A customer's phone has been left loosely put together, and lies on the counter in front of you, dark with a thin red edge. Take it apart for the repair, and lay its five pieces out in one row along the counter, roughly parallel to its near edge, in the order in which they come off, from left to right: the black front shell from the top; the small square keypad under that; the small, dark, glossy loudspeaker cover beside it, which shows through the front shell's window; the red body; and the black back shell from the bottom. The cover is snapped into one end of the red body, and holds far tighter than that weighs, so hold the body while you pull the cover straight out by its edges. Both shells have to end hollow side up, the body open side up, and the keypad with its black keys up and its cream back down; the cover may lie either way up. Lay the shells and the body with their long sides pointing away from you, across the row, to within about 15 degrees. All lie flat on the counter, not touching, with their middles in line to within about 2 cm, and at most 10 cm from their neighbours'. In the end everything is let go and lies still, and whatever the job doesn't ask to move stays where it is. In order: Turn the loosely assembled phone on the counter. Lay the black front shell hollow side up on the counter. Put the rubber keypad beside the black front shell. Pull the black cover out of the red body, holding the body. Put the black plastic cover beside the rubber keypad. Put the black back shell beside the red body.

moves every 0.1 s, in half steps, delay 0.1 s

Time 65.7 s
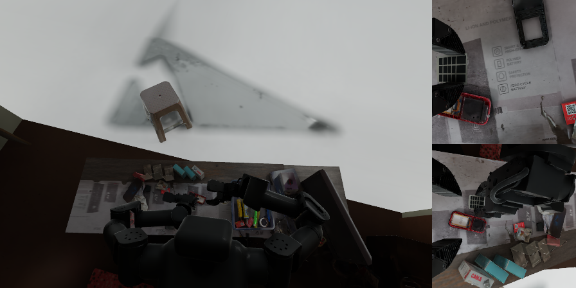C567 R486789298441581505511502599058e592738263 L460834288500600500521500598039e393751260

R429524514498508492500 L470500462500492500500
R434530508496508492500 L470500462500492500500
R448546505495508490500 L472500462498492498500
R462564502495508490500e448518509 L470502462498490500500
R474570498495508490500e462512504 L470502462498490500500
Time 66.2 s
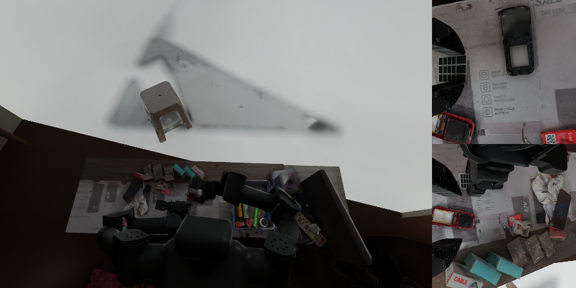C567 R471797302449585509519502598058e571748270 L452833280500600500514500599039e387749252

R488570501497508490500 L474510464498492500500e481502449
R496572498497508490500 L472516466498492500500e484504441
R502576492495510490500 L474522462498490500500
R501576490495510490500 L480532473498490500500
R504576492495508490500e486508497 L493540482498492500500
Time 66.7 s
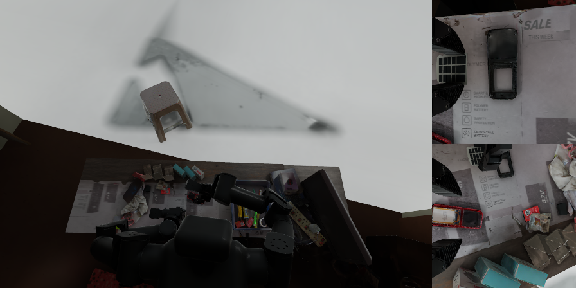C567 R469815303457590511527501596058e565751269 L445837273500600500506500600039e383749241

R504570492495506490500e488502503 L496542492500492500500
R506544500500504492500 L500528492498494500500e512514467
R500534498500504496500 L498512494e509510475
R498534496498506496500 L500504496
R502538492498504496500 L500502496
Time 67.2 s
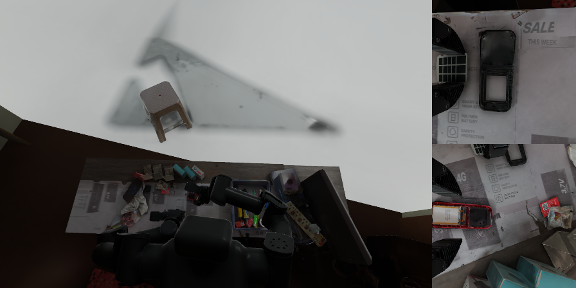C567 R470828303464592512533501595058e562753268 L444843271500600500501500600039e385752235

R500530494498502496500e497494510
R502524496e497490514
R504518506502502496500
R500514502 Le503504484
R498516496498502498500 Le503504482
